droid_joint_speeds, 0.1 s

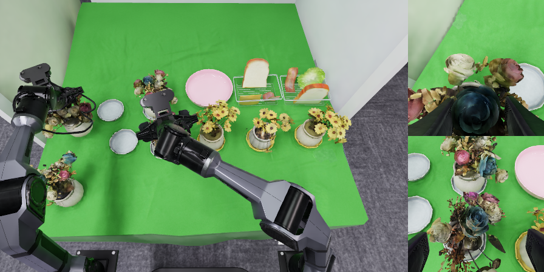R joints 58 118 -111 -36 57 50, 384 83 258, 68 20 -70, 30 -95 3, 84. L joints 11 109 -92 15 42 -26, 498 431 213, 55 29 -79, 46 -89 0, 43. Camera 12 -13 855, 47 -2 -88, -3 -100 1

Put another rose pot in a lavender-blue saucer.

[0.00, 0.00, 0.00, 0.00, 0.00, 0.00, 0.15, -0.19, 0.34, -0.56, -0.07, 0.22, 0.19, 1.00]
